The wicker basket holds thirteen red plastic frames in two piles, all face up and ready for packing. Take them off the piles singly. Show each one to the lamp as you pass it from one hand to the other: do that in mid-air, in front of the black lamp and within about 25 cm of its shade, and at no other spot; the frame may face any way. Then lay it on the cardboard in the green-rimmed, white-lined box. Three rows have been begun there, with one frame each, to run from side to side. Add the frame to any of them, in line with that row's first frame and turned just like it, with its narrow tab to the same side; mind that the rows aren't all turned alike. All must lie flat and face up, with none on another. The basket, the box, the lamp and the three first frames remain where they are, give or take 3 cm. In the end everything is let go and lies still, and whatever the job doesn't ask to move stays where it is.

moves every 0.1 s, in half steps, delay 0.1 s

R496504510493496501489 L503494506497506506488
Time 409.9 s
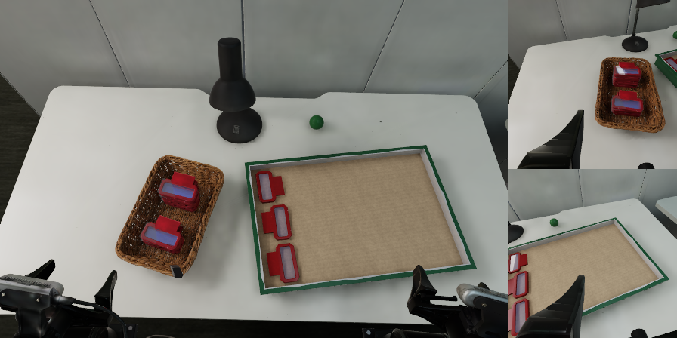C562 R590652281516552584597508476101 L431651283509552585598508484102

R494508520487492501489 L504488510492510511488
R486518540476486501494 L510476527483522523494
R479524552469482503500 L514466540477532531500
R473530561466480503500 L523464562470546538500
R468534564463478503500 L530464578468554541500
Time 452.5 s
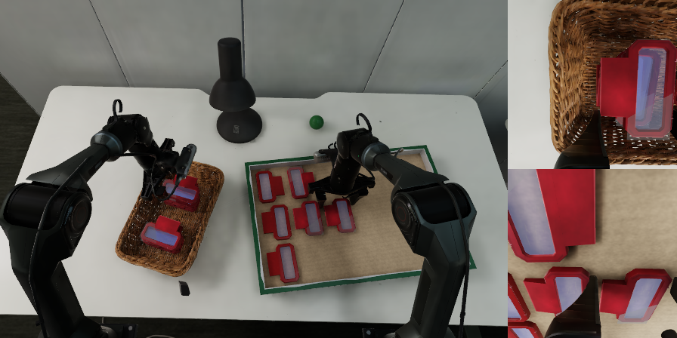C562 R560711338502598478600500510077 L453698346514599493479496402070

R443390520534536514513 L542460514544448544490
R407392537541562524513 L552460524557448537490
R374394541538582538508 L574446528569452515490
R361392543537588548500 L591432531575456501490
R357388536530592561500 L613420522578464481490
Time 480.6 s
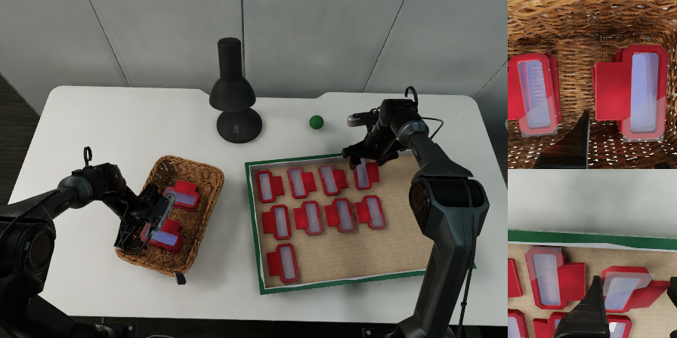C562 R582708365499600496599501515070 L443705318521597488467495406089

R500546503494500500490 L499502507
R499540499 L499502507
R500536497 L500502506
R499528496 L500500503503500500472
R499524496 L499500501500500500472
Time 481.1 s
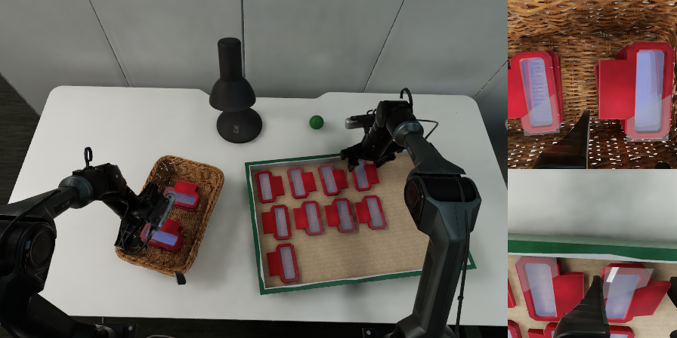C562 R582711365499600494599501515070 L443705319521597489467496406078

R499524496 L500500500500500500484
R499524496 L500498500500500500492
R499522496 L500498500500500500492
R499516496 L500500500500500500492
R500510497499500499514 L501480501
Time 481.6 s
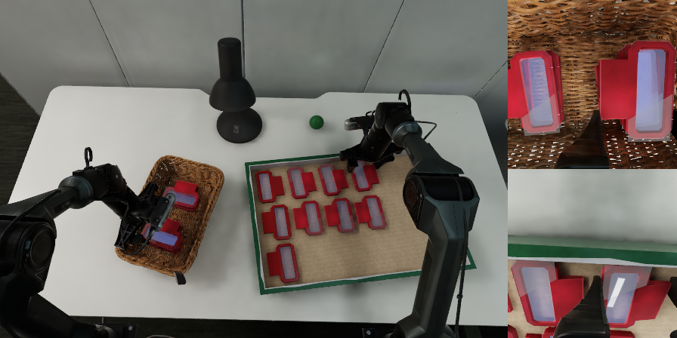C562 R582713365499600494599502515070 L443705319521597489467497406070

R499506496499500499511 L501462501
R500484497501500499507 L503436511503492511490
R501466499506502500500 L503416525506486525490
R497434500511504503500 L516424549518470541490
R490404504518506504500 L526438568528460551490
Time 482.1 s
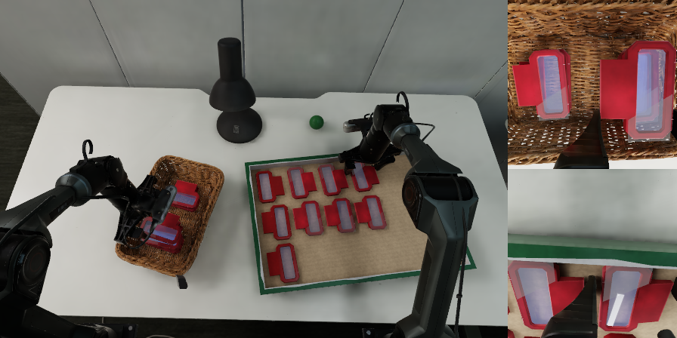C562 R582714364500600493599501515080 L444697321514599492472496404070

R446386514528522511510 L547442583545450545490
R402386521535538518510 L562438596559448537490
R361398517534554528506 L591434596571448517490
R336406512533558535500 L613430596579452503490
R332408499528562542500 L642428585582460480490
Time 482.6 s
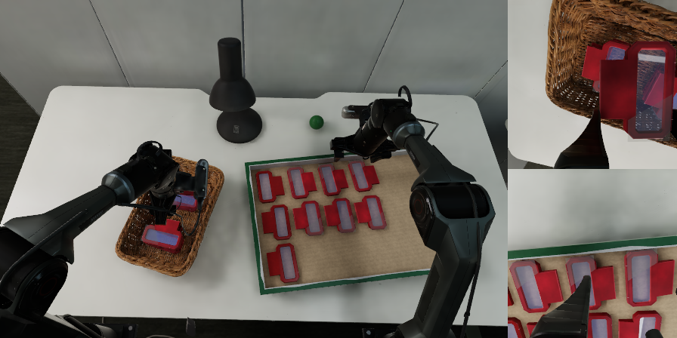C562 R569698365493599509600507496089 L456686336485596523502524403070

R335404490526564548500 L660426572579468466490
R339400480520566554500 L651434549565478457490
R343396473517566559500 L639442531552486456490
R349392459510564564500 L612454515537494460490
R354390451506562568500 L595460507528498466490
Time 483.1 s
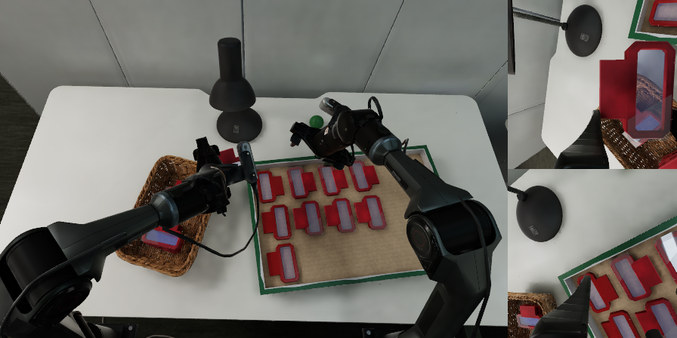C562 R534683360472591530579540453089 L485675346495578563529561426070

R373398446500556565500 L562470506517500477490
R388404448499550561500 L537478506511500486490
R419420459497536548500 L520484506507502493490
R443432469497526537500 L516484507506502494490
R467448485501516524500 L514486506504502496490
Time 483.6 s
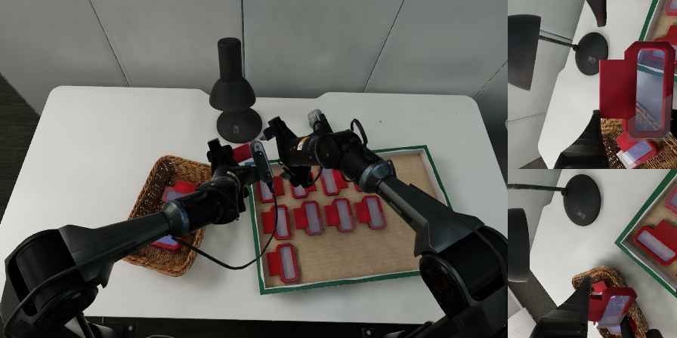C562 R515672351456581539546558433089 L491673346500574567534563430070

R482460493503508514500 L514486506504502496490
R489466497504504510500 L513488504
R492466497504500507500 L508492503
R492466497504500507500 L504496501
R492466497504500507500
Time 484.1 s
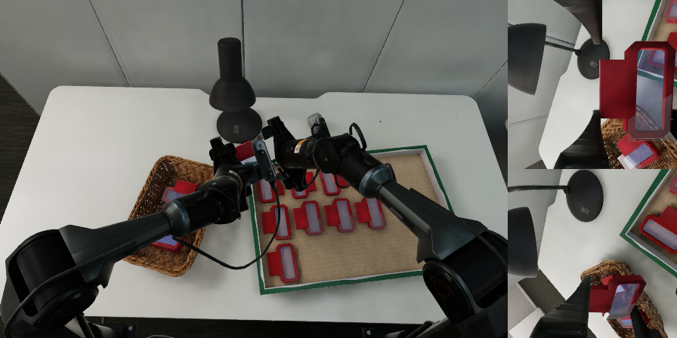C562 R513670350454578541539560430089 L493672347502573568535564431070

R492472497504500507500
R493482499
R496490501
R497494503
R500496503
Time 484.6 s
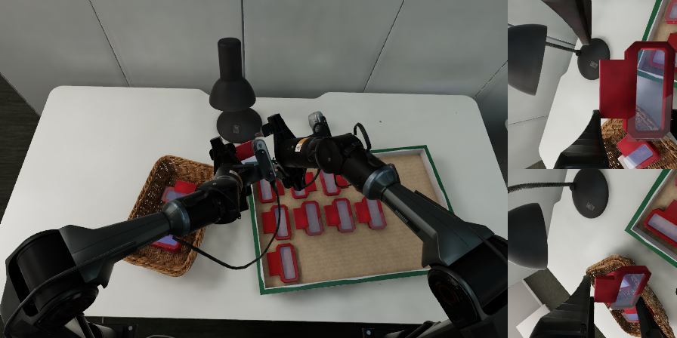C562 R512667350451577542537561430089 L493672347502573568535564431070

R500496503
hold
hold
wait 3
R486512506
R469524511501498501500
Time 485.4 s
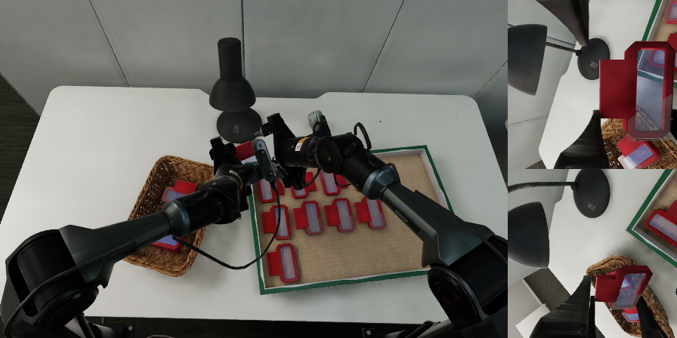C562 R512666350451576543537562431089 L493672347502573568535564431070

R459536513503498503500
R456548513
R470538507
R486526503
R494514500
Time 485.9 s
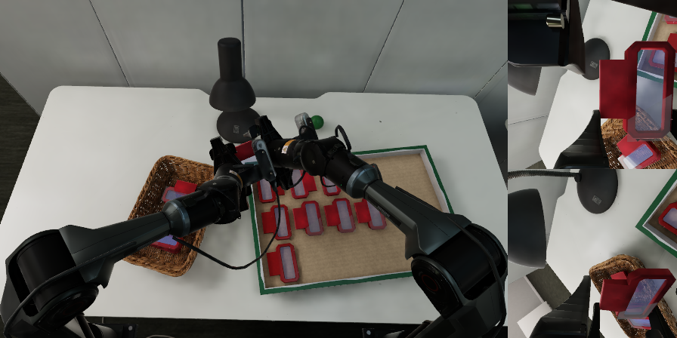C562 R505671352450575543537564433089 L493672347502573568535564431070

R497510500
R497510500
R499512499
R499510499497502500473
R499508499499500501473
R500506500499500501484
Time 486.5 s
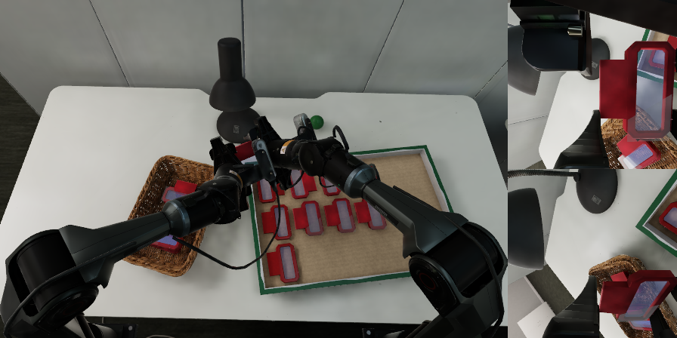C562 R505672352450575543537564432074 L493672347502573569535564431070

R500502500500500500492
R501502499500500500492
R503502500500500500493
L503500497500502500521
L503498497500502500521
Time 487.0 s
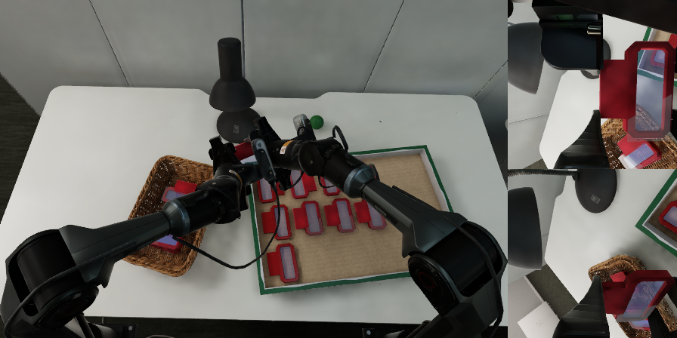C562 R505672352449575543537564432070 L493672347502573569535564431073

L501486484500502500514
L496472473
R523508506501494490490 L455484469489500514500
R542516514501488482490 L415506469477502528500
R574526522504480467490 L367550472459506544500
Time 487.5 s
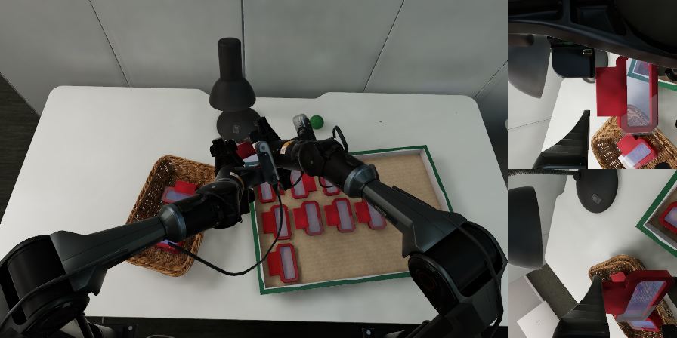C562 R506673352450575543538564434070 L494668344504573568531564429089

R600534530503474458490 L339578475446512551500
R632542532503464449490 L329592462435520545500
R653548531501456442490 L333592447427528537500
R668552521494452441490 L351584428425536519500
R674554512490450442490 L370576415425540504500
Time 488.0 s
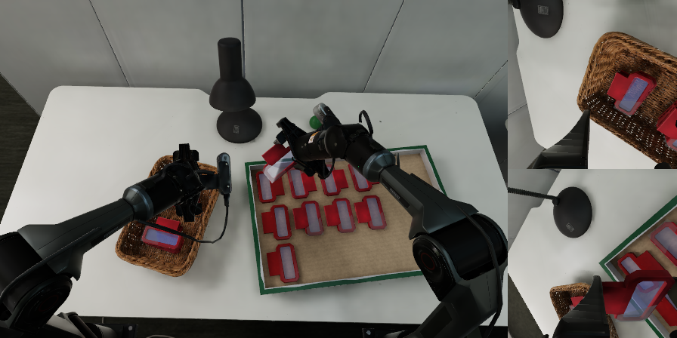C562 R529681358465587535568550446070 L464683338487592537505538407089

R675552497484448445490 L398560410432546486500
R677552487480448449490 L419548408439548473500
R674550473476446456490 L446534418456544462500
R674548464472448460490 L466528429467540456500
R671544450467446468490 L483528449480526463500
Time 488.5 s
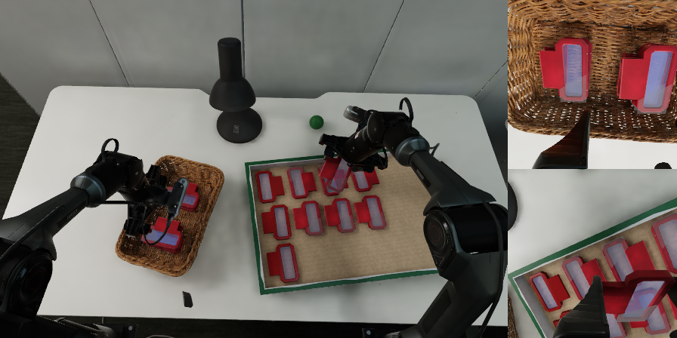C562 R564692357486598516594518471070 L445694324504600500476501403089

R670542440463446472490 L494530463487518473500
R651536433463450480490 L499524476491508486500
R634530430463456486490 L500516483493502493500
R599518443472466492490 L500510486493498496500
R571510457477476494490 L497508486494498497500
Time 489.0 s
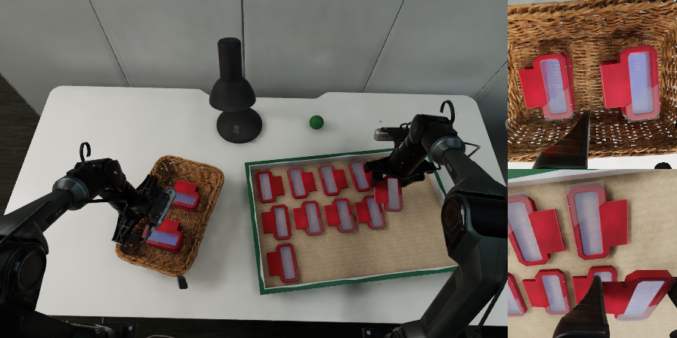C562 R596701345499600490600502504070 L444697321517598494466501406089

R540502474487486496490 L499508484494498497500
R520498486492494497490 L499508484494498497500
R511496491 L500504489494498497500
R507496493 L500502494
R508496494 L500502494
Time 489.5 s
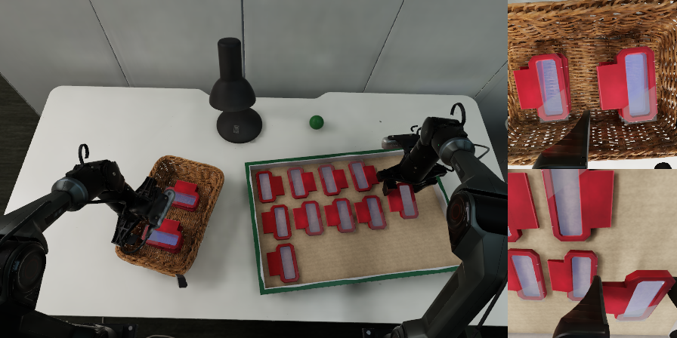C562 R600701343500599486599502510070 L444698319518598493467500406089

R508496494 L500500494
R507496496 L500500494
R504498496
hold
hold
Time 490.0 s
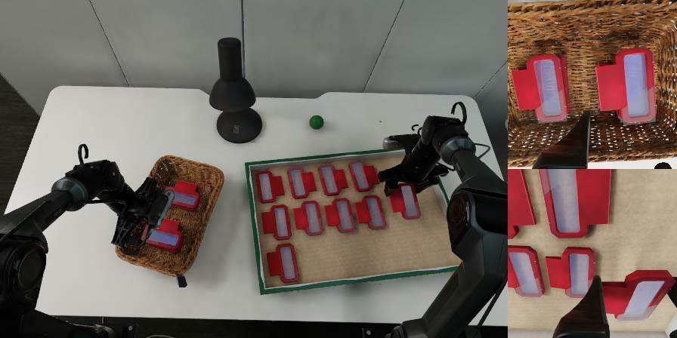C562 R601701342501599485599501510070 L444698319519598492467499406089

hold
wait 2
R504514501497500500490 L497516500497486497500
R507526501494500500490 L494532497496474493500
R511546503492500500490 L494548500497476494500
R514560503487500499490 L496554507501482496500
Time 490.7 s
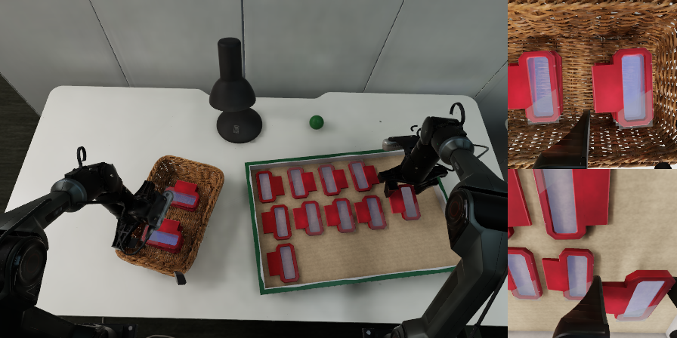C562 R601703342501598482599501510070 L443701317521597490473496404089

R511556503490500499490 L499538510504492499500
R507548504493500499490 L499518510504496501500
R496528504 L499506510
R490516507 L499502510
R492508509 L497502508
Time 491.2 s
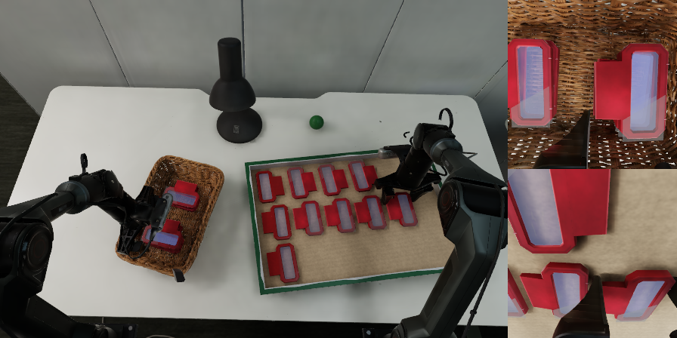C562 R603713341501597475599502510070 L443707317523597491478496402089

R493508507 L499502510
R493506507 L497502508504500501473
R493506504 L499500507503500500473
R493508504 L499500504501500501485
R492508506 L500500503501500501492
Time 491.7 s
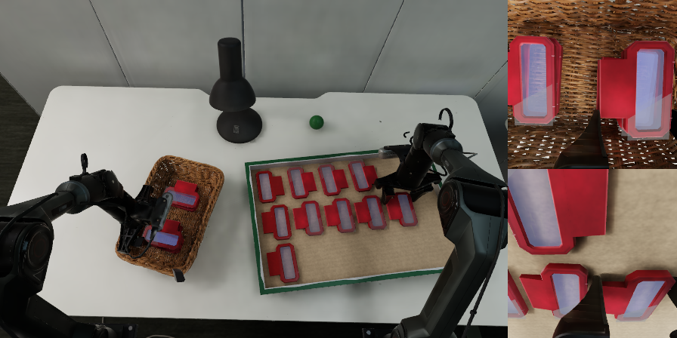C562 R603713341501597475600501510070 L443707318523597492479497402070

R493506504 L499500501500500500492
R493506504 L499500501500502500492
R494506503503498500514 L500484503
R496504504501500501507 L501468504
R497484503504500501500 L503436506501498504490
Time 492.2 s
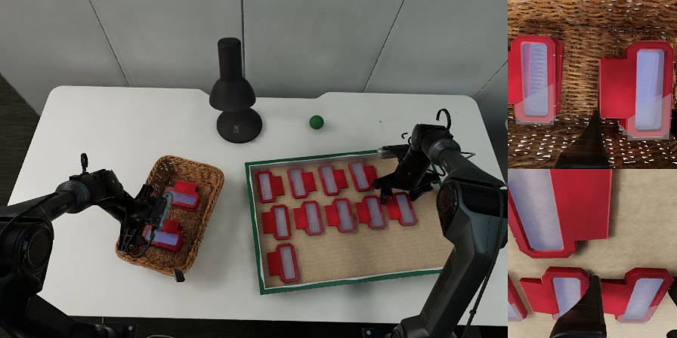C562 R602713342502597476599501511076 L443707318523597492479497402070

R499464499506500503500 L504408504501496510490
R494432503514502503500 L511416523507484527490
R489402506521506501500 L517436540510476541490
R445404527530520504513 L533448561526464545490
R403420547535534507513 L543448573537460545490
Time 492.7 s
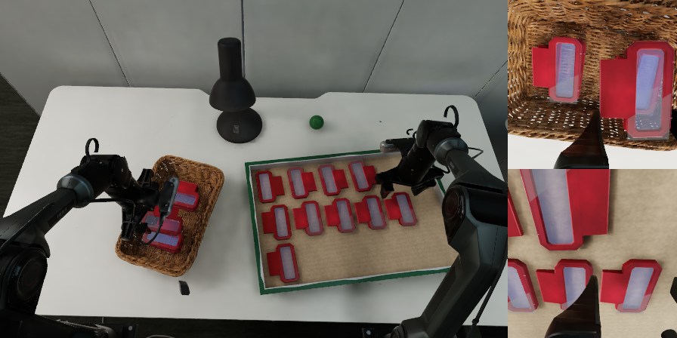C562 R600703344501599487600500507082 L446693326504600501489502401070

R363438553535546515508 L564446580550458532490
R346444555535552521500 L579442588559458520490
R345440546533556527500 L602440582566462504490
R343436538531556531500 L620436578571466491490
R343430524527556538500 L637436563566474476490
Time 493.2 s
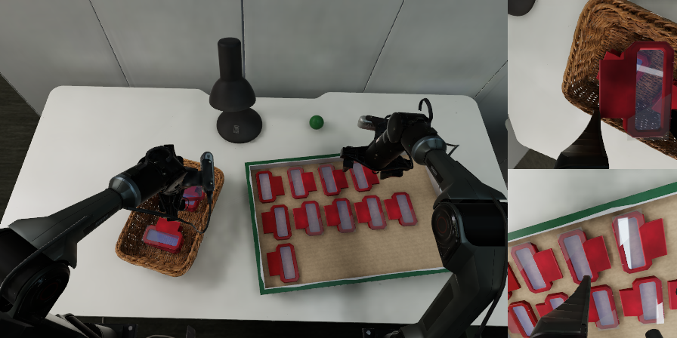C562 R572694354490599510597512479089 L460684339485593532511534407070

R343428516523554542500 L646438549562480466490
R343422505517554548500 L630446531549488465490
R344420497514552551500 L613456517540492466490
R349416485509550554500 L589464507528496472490
R353412475504548558500 L576468503523498475490
